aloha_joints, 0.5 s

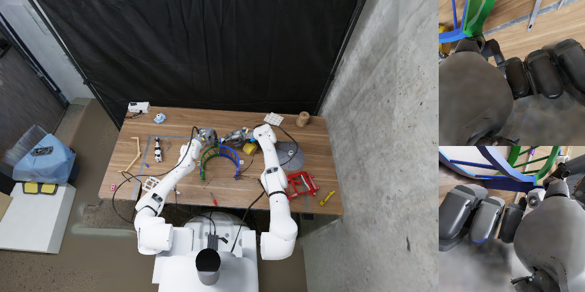R joints 0 -9 -25 -30 -9 -16 62, 640 -8 146, -57 72 -40, -62 -6 78, 37, tips -75 -140 231, -71 -186 231, -31 -138 134, -12 -143 127, 7 -146 125. L joints 28 27 39 -100 42 30 -30, 643 38 153, 6 -35 -93, 98 18 0, 18, tips -50 156 218, -50 185 219, -18 147 127, 0 153 117, 17 159 112. Camera -125 -11 1378, 51 2 -86, 5 -100 1
[0.486, 0.465, 0.684, -1.753, 0.728, 0.525, -0.530, 0.19, -0.050, 0.156, 0.218, -0.050, 0.185, 0.219, -0.018, 0.147, 0.127, 0.000, 0.153, 0.117, 0.017, 0.159, 0.112, 0.007, -0.153, -0.444, -0.523, -0.158, -0.277, 1.083, 0.39, -0.075, -0.140, 0.231, -0.071, -0.186, 0.231, -0.031, -0.138, 0.134, -0.012, -0.143, 0.127, 0.007, -0.146, 0.125]

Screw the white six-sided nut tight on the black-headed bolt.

[0.486, 0.466, 0.684, -1.753, 0.727, 0.524, -0.530, 0.00, -0.050, 0.156, 0.218, -0.050, 0.185, 0.219, -0.018, 0.147, 0.127, 0.000, 0.153, 0.117, 0.017, 0.159, 0.112, -0.102, -0.203, -0.418, -0.755, -0.150, -0.330, 1.053, 0.43, -0.075, -0.140, 0.231, -0.071, -0.186, 0.231, -0.031, -0.138, 0.134, -0.012, -0.143, 0.127, 0.007, -0.146, 0.125]
